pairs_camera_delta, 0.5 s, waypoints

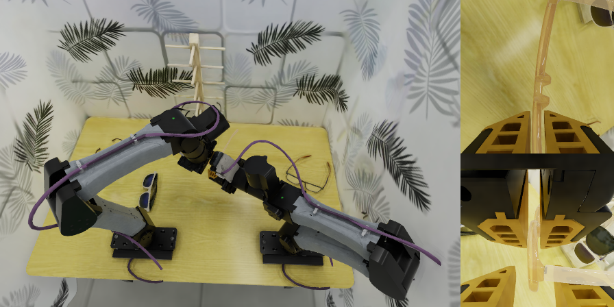R -47 38 782, -78 -32 54, 48 -86 17, 27. L -80 19 779, 8 25 97, 49 -85 18, 7. Camera 871, 0 -52 -86

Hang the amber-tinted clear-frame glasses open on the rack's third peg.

R: position x=+0 y=+0 z=+1 rotation rx=-0.4 ry=-0.2 rz=+0.2 grip=-27 | L: position x=+0 y=+0 z=+0 grip=-7
